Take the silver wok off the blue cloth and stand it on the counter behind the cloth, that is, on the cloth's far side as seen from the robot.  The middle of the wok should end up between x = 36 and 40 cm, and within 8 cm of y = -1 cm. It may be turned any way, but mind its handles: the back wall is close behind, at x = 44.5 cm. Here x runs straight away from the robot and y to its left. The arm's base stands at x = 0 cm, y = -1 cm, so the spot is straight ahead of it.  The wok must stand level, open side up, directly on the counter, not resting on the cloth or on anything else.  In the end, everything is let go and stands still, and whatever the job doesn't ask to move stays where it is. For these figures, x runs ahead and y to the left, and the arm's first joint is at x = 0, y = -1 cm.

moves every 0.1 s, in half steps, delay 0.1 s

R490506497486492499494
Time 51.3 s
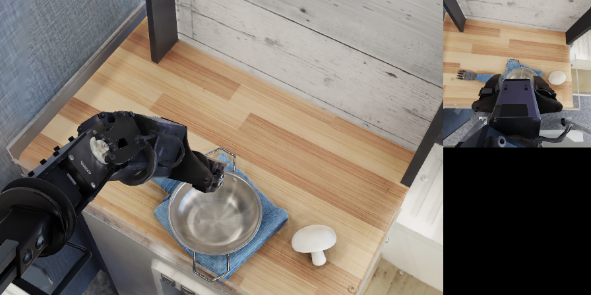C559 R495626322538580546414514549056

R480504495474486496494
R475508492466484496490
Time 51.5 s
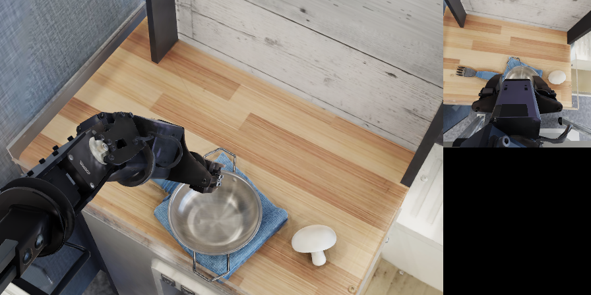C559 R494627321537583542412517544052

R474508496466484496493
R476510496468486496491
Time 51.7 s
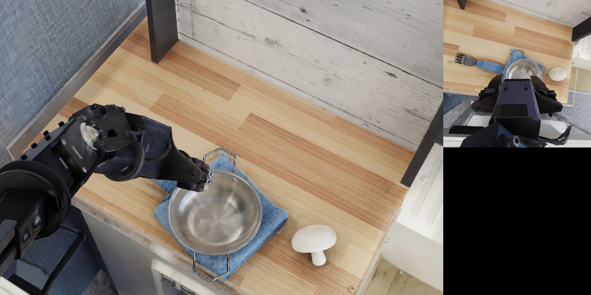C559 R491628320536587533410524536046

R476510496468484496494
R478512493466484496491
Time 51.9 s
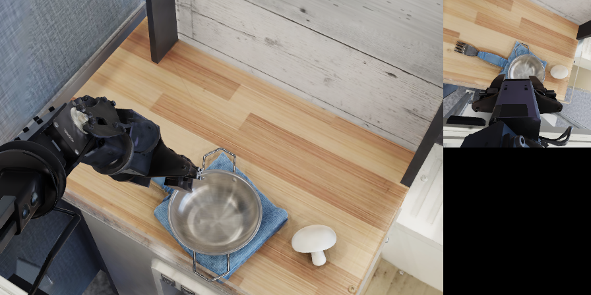C559 R489630320536590524408529527041

R480514493466482496493
R486516495466482498491
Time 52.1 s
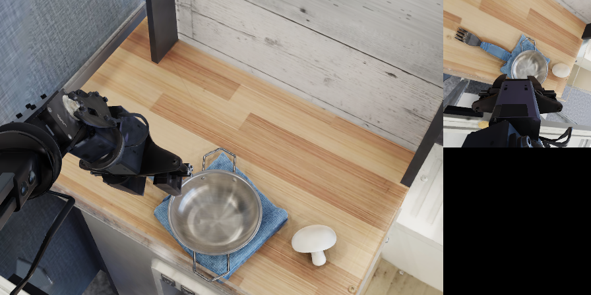C559 R486632319536592515407533517035

R494518496468486498494
R498510500482492497500
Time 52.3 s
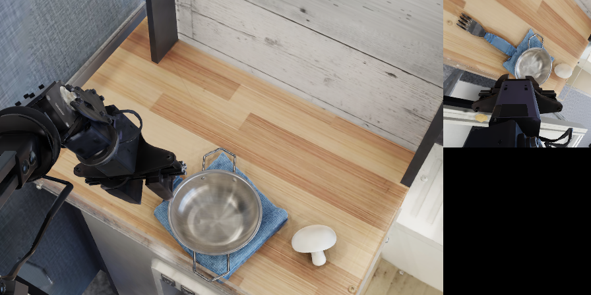C559 R485634319535593505407535506029

R500506500494498498500
R502504500
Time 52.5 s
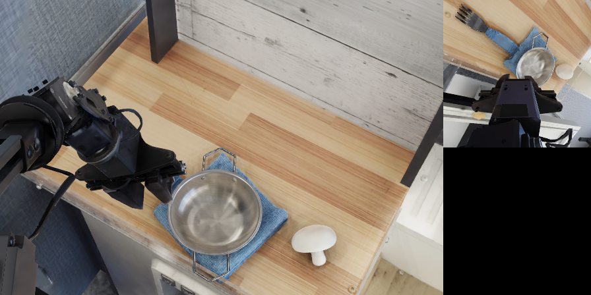C559 R485636319536593501407536502028

R506508500
R506508500
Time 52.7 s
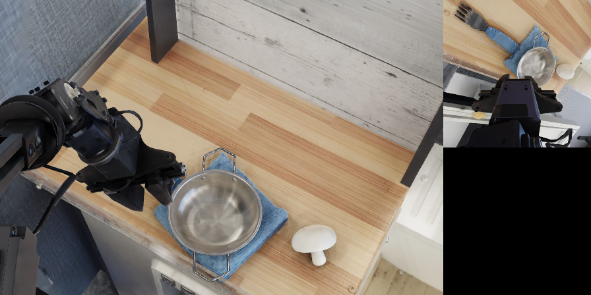C559 R485637319536593500407536501028

R506508504
R508508501
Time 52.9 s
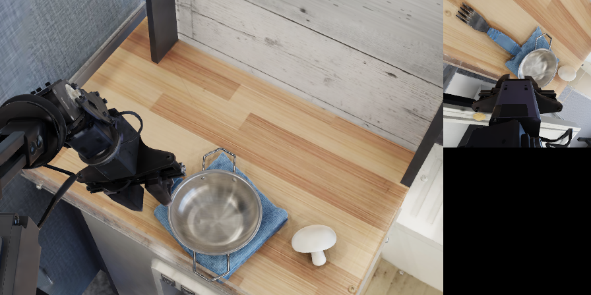C559 R485638319535594500406535500028

R506502500
R504498500
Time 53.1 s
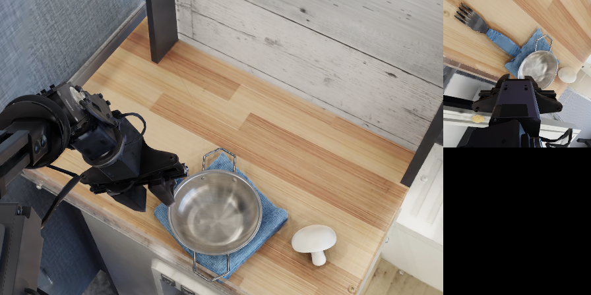C559 R485639319535594500406535500028

R502496502
R502494500
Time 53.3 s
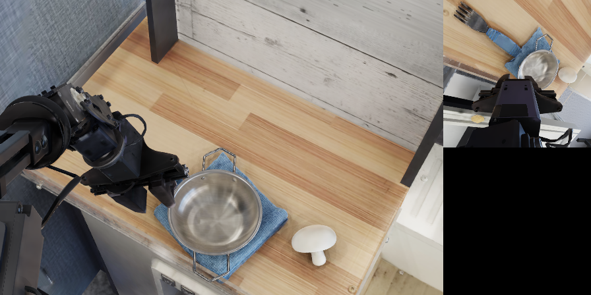C559 R486639319535594500406535499028

R502494500
R502496502
R502496502
R502494500
R502494502
R502494502
R502494502
R502494502
R502494502
R502494502
R502494502
R502494502
R502494502
R502496500
hold
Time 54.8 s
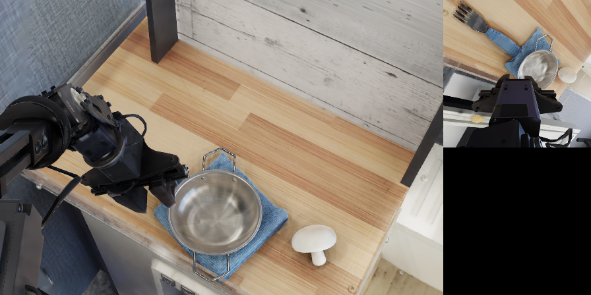C559 R486639319535594500406535500028

R508514499
R516530497500502498500
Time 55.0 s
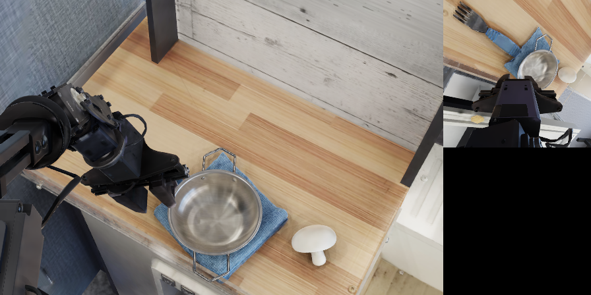C559 R486639319536593501407536500028

R518536495
R516540495
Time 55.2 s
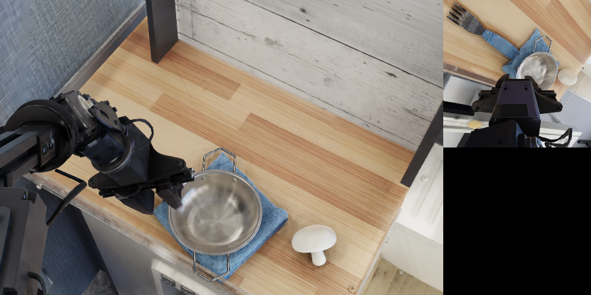C559 R488642320536593502407536501028

R512530497
R508520497
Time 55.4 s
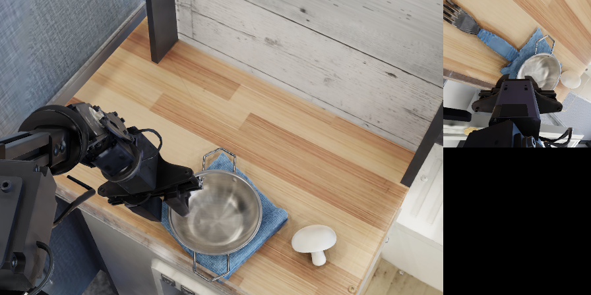C559 R489646319536593501407536501028

R504508500502502500473
R502504498500502500473
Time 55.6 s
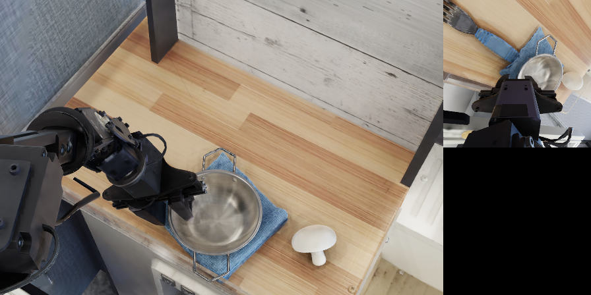C559 R490648319537593501407536501021

R500502498500500500487
R500500498500500500495
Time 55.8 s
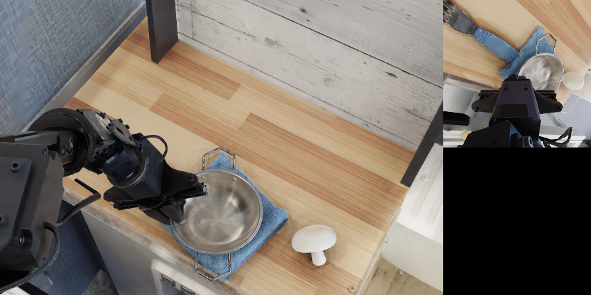C559 R490648319537593501407537501006

R500500498500500500495
R500500498500500500495
R500486498
R500472498
R502464504
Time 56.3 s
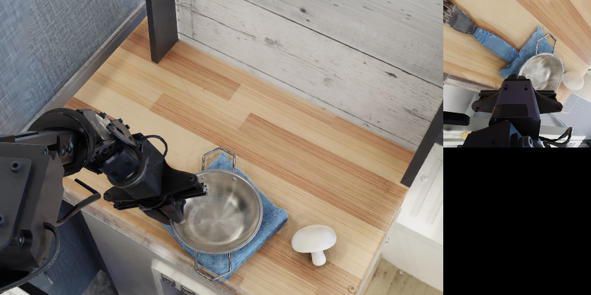C559 R490647319536593500407536501006

R507460508
R509466513
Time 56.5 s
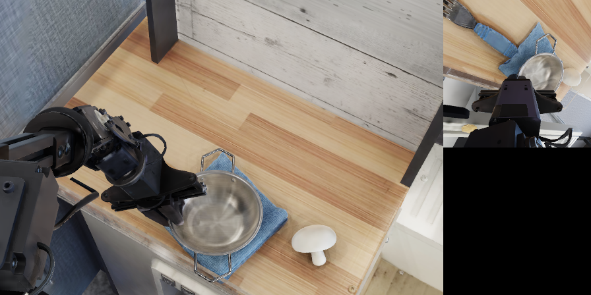C559 R490645318536593498407536500006

R509474513
R509484509
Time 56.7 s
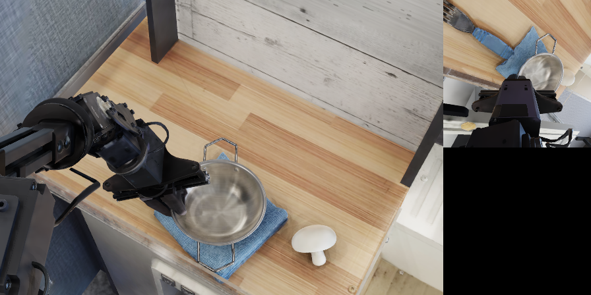C559 R491642319536593499407536500006

R506488506
R502492502
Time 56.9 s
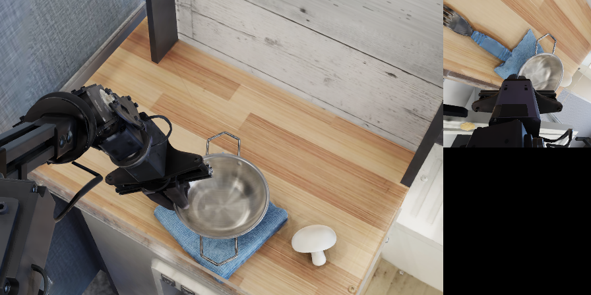C559 R491641320536593499407536500006

R500496500
R502494500
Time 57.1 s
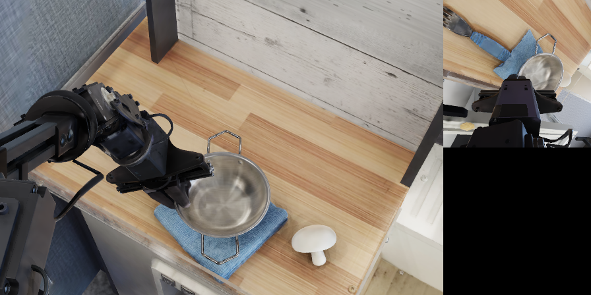C559 R492641321537593499407537500006

R500494500
R500496500
R502494500
R500494500
R500496500
R502496500
R502494500
R500494500
R500496500
R500496500
R502494500
R500494500
R500496500
R500494500
R500494500
R502496500
R500496500
R500494500
R500494500
R502496500
R502494500
R500494500
R517494519500484500495
R535494538500468500495
R548498551502468500495
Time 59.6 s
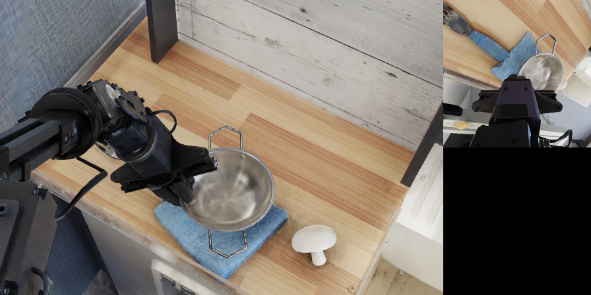C559 R494640323537593502407537492006

R550500557502470500495
R537502542502480502495
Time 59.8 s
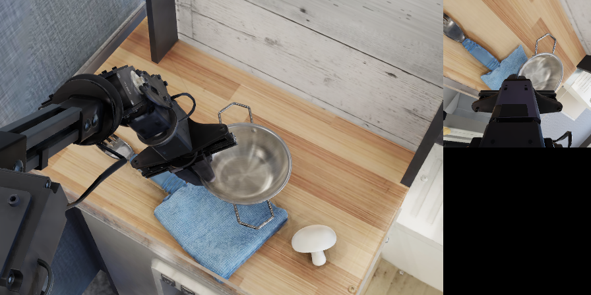C559 R499640328537593507409537480006

R537506542502480502495
R544510551502472500495
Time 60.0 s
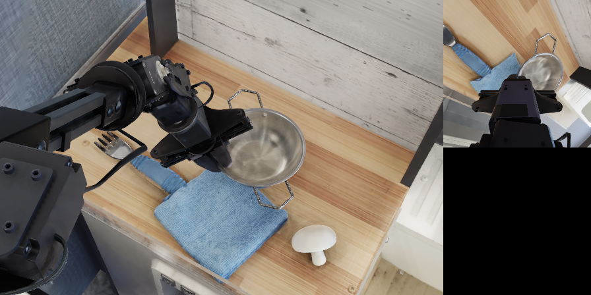C559 R502640332535593510411537473006

R539510543502478500495
R530522530502482500495
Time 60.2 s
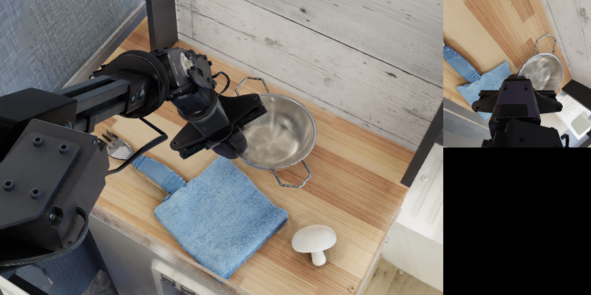C559 R506642337534593513414537464006

R528536528502476500495
R517532517500486500495
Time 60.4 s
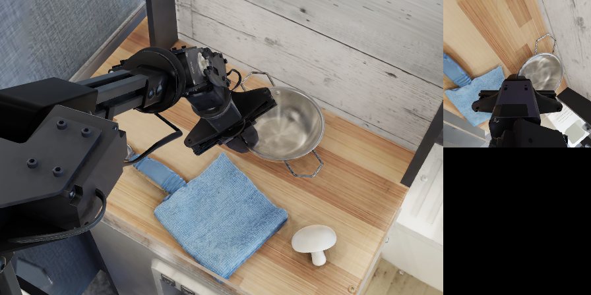C559 R509644340533593516417537457006

R506522506
R500514504
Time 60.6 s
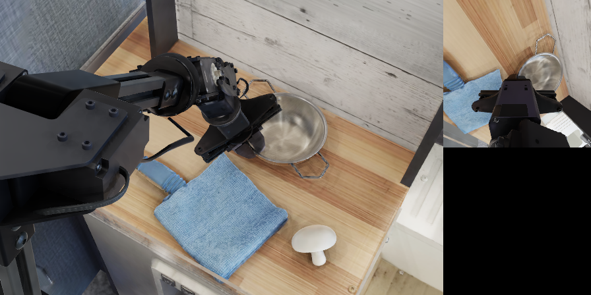C559 R510648341532593516419536454006

R502508504
R502504504502500500514
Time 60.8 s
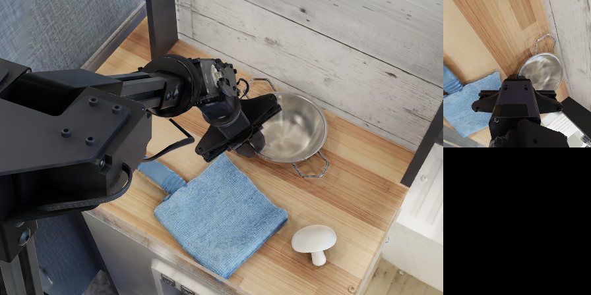C559 R510649341532593518419537454006

R500502502502500500513
R500502500500500500509
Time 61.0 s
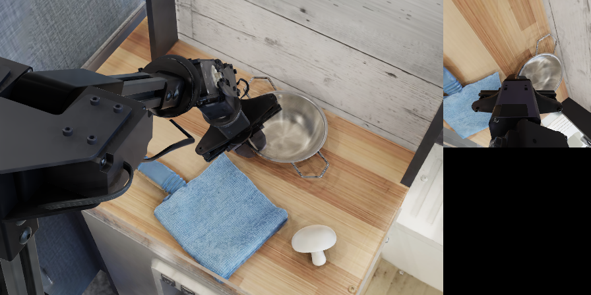C559 R510649342532593518419537454013

hold
hold
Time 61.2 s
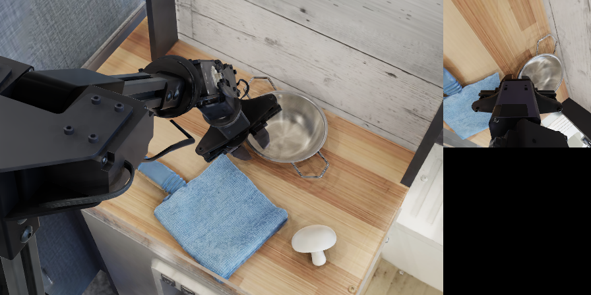C559 R510649342532593518419537455018

hold
R496486498
R492472497
R486454495502500500516
R481440491500500500516
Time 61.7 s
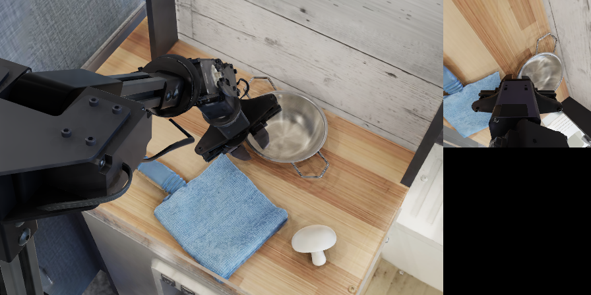C559 R510647341532593518418536455021

R481434491500498500524
R482438493500498500517
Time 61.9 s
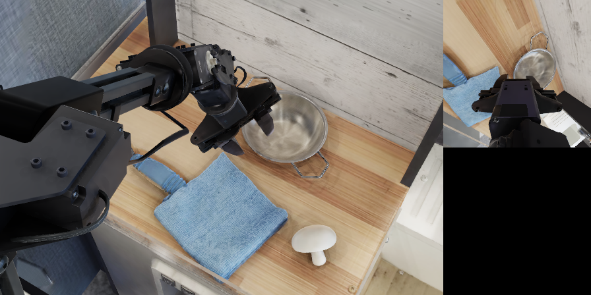C559 R509641340532593518418537456037

R488452495500500500516
R492464499500498500508
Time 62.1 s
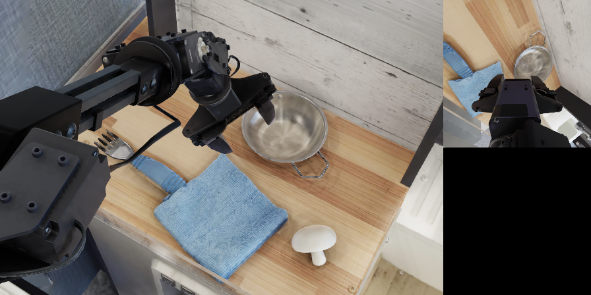C559 R508636339532593517418536456050

R494480500
R496490500
